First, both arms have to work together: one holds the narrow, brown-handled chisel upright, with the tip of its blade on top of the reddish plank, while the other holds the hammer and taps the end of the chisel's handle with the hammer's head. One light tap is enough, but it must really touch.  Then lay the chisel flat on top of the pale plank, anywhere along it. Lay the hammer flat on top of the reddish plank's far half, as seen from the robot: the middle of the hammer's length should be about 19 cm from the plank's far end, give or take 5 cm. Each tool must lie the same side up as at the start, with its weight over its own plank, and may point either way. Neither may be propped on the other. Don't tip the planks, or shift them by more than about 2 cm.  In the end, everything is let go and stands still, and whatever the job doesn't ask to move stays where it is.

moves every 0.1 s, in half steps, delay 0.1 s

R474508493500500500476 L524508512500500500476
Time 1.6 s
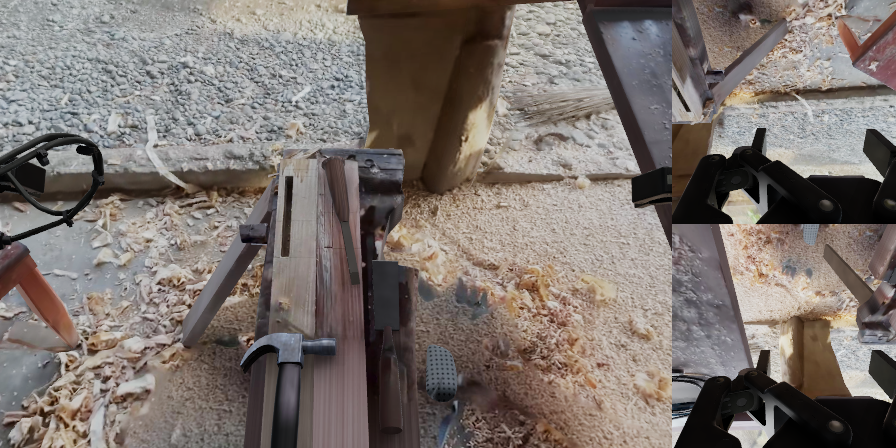C553 R596644363500588547400498503088e578601214 L403644368500588547400498503088e415599219

R446518488500500500476 L549516527498500501476
R420524481500500500480 L571524540494498500478
R403528477500500500489 L587528550490496497489
R399526472 L593530554488496496500
R422520476 L574520549490496495500
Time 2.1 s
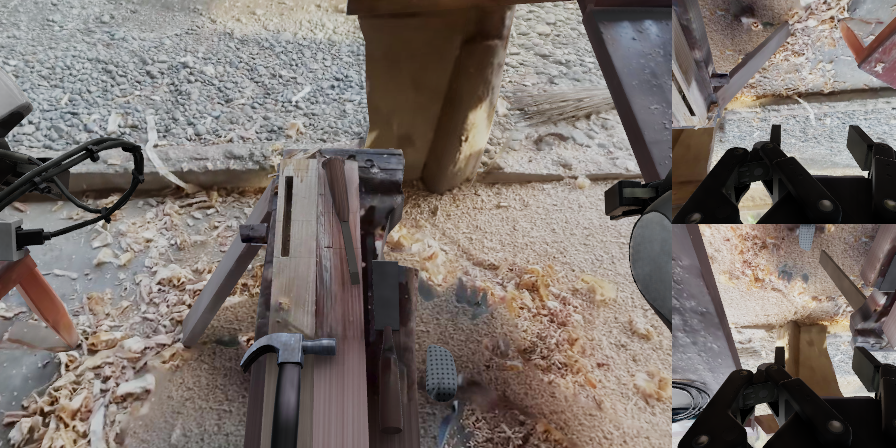C553 R585648361501589546400500502065e578603212 L413648372498590544400496503064e415595223

R424520473501502502500 L575514551488496496500
R421522472 L577512552485494495500
R410526470497502503500 L588514557483494494500
R426520475 L574512549487494494500
R425520473 L577514550485494495500
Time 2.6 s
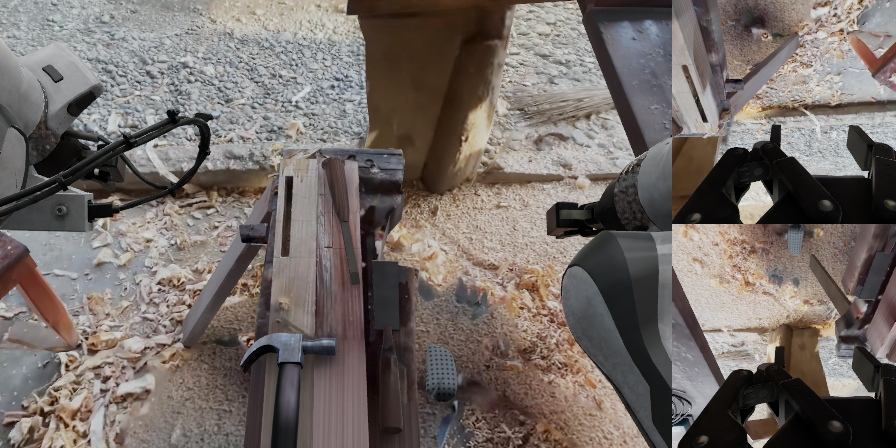C553 R570653358501589545400500503065e581606209 L425653379498593537400497501064e416585235

R423522471 L581516551483494496500
R411526469496502501500 L591518553483494494500
R429522471 L577514546485494495500
R427522472 L579516545483494496500
R424524473496502501500 L582516546481494494500
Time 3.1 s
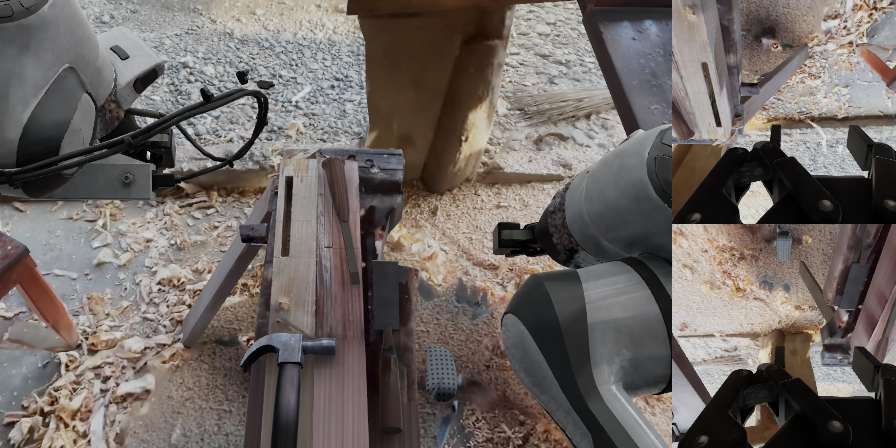C553 R557657355501590544400500503065e583607209 L437657386498596529400498499064e418578250

R412528471 L591518547479494495500
R428524478 L577512539481494494500
R424526480494502502500 L580514540479494495500
R418526482494502502500 L582516542479494495500
R406528482494502502500 L592518544477492496500
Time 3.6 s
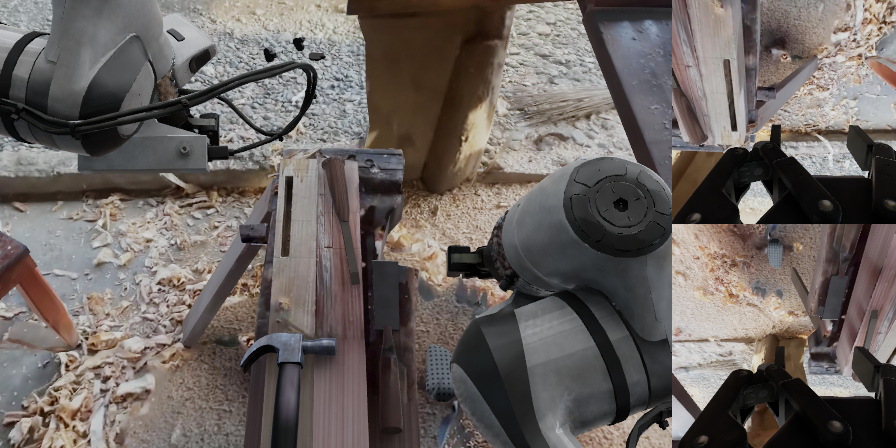C553 R544661350502590543400500503065e585606210 L449661393498598521400499497064e420574266

R420522487 L578514537481494496500
R416522487494500502500 L579516539480494497500
R411524485495500504500 L580516540480494497500
R399526483493500505500e472458534 L587516544478492498500
R415522485494502502500e473464530 L572512539482494498500
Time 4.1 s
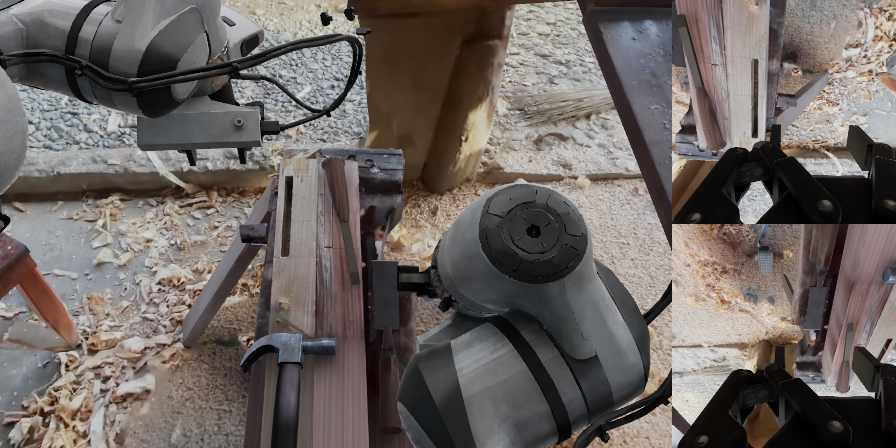C553 R530666346501591542400500503065e584601213 L462665400500599510400501495064e422573282

R413522486494502502500 L574516543480494499500
R411522487494502502500 L575516544481494501500
R403526486494502502500 L582518548479494501500
R419522490494502502500 L569514542482494503500
R417524489493502503500 L570516544481494501500
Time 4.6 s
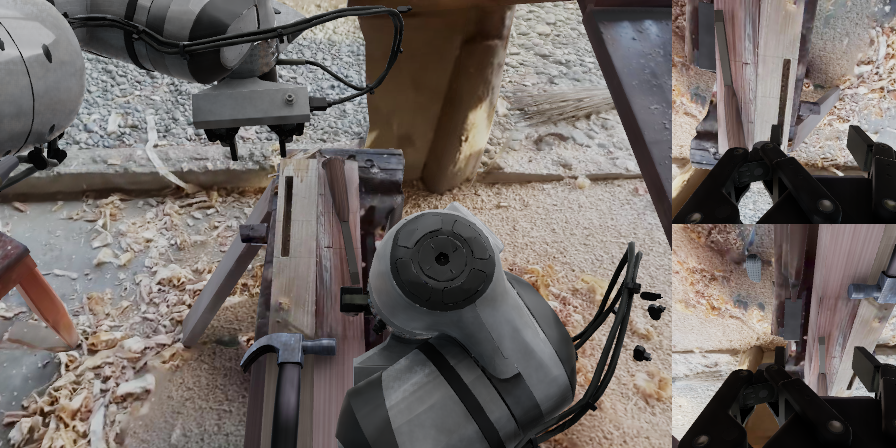C553 R516671343502592540400501502065e580596218 L475670406502600500400502492064e424576299

R412526488493502503500 L573516547481494501500
R401530488493504503500 L581518551479494501500
R417524491494504502500 L568514543482496503500
R417526491494504502500 L571516546484496502500
R419524490494502502500 L566516545485494501500
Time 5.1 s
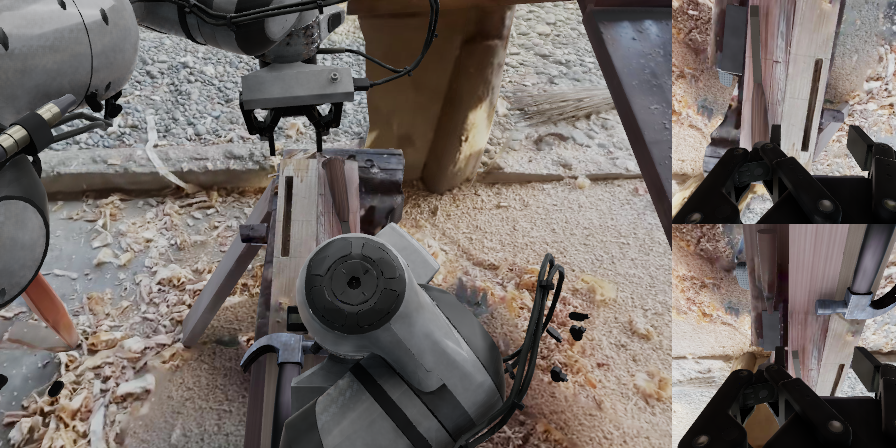C553 R502675340502592538400501503065e575591224 L487674412503599489401502490064e428582316

R419524490494502502500 L566512544486494503500
R426522490495502504500 L560510539488496502500
R438518494495504504500 L551508534490496502500
R447514496495504504500 L541504529493498503500
R456512497 L533500524495498504500
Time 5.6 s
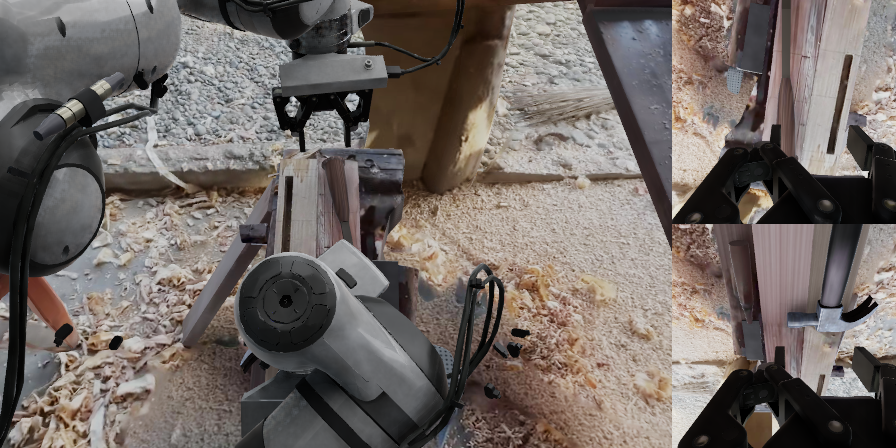C553 R492679337502593537400501503065e569588228 L497678418504598483401502488064e432590327

R461508498 L527498522
R465508498 L523496517
R468506499 L523496515
R470506499 L520496514
R470506501 L520496514497498503500
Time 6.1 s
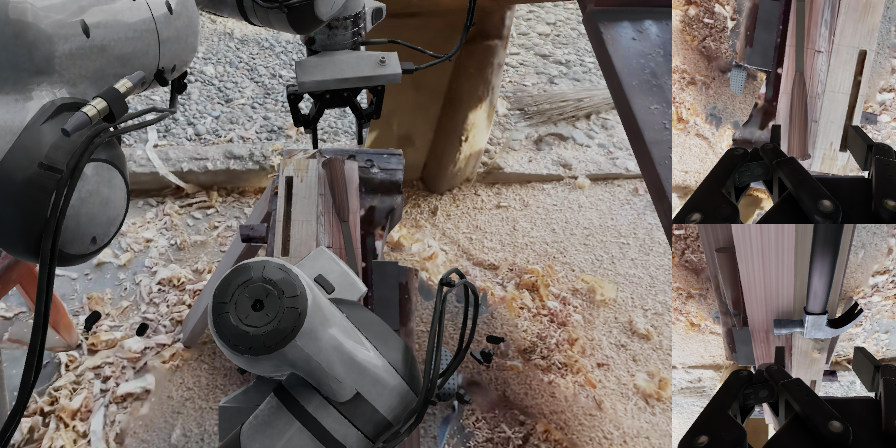C553 R487681336501593536400500503065e567587231 L501679420504598482401501487064e434594331

R477504500 L515496511
R482502503 L510494509
R486500503 L505494507
R489500504 L504492505
R489500504 L503492503
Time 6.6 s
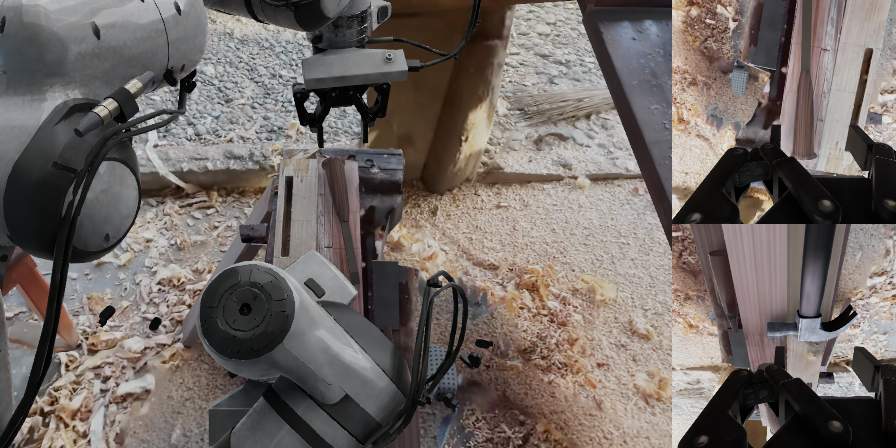C553 R485682336501593536400500503065e565586232 L502680421504598481401501487064e436596334

R489500504 L503494501
R489498504 L503494501
R489498506 L501494502
R491498505 L500494500
R491498505 L500496500
R491498504 L500496500
R491498504 L500496500
R491498504 L500496500
R491500504 L500494500
R495500504 L502496499
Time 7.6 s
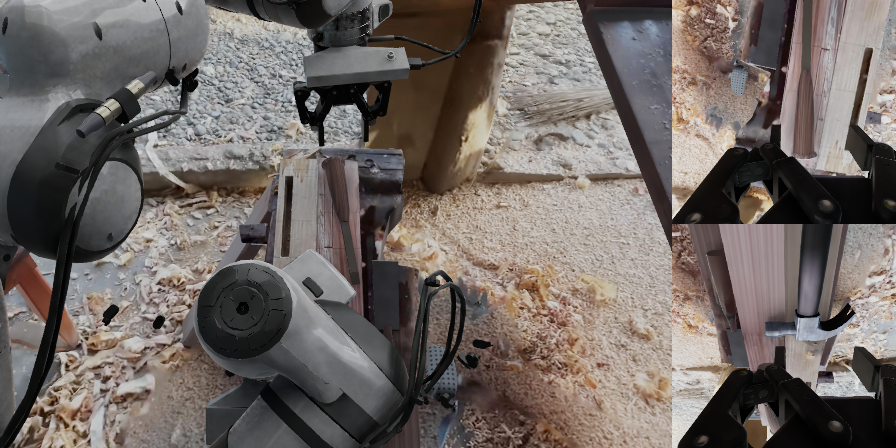C553 R485681336501593536400500504065e565586232 L503679421503598481401501487064e436597334

L503496501
hold
hold
hold
hold
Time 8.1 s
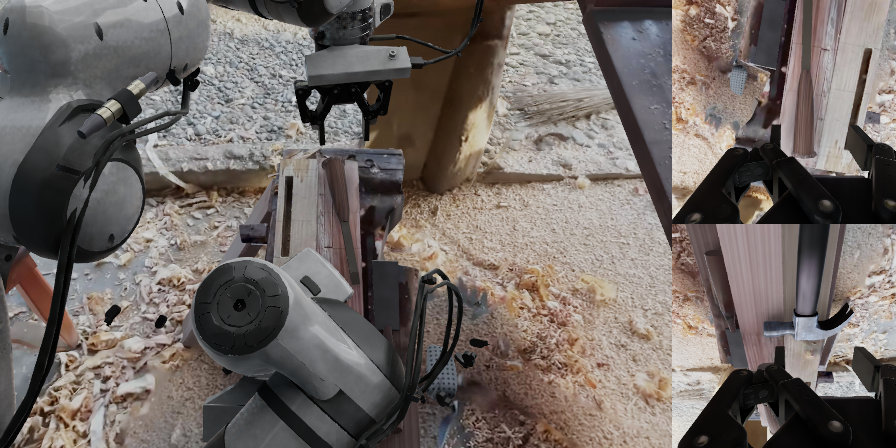C553 R484681336501593536400500504065e564586233 L503679422503598481401500487064e436597334

R497528493496500500500 L498528494498500501500
R496558484493500498500 L496558489496500500500
R496566484491500499500 L495570487
R499580485489500500500 L495586487495500498500
R501588487488500502500 L495594491
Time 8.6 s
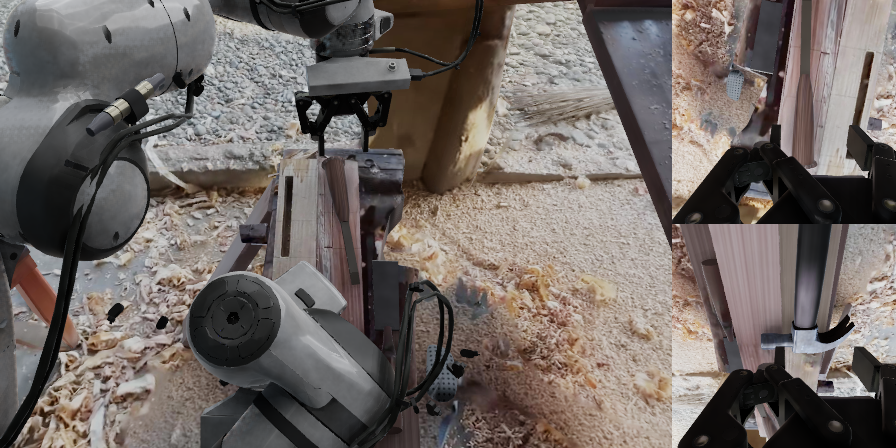C553 R483689334502594533400501504065e562585237 L503687420501597477401498487064e437599336

R502590489486500503500 L495592493499502496500
R502574489488500502500 L494572496
R503564490491500504500 L495562498
R502556493 L496552501
R504552494 L494546502
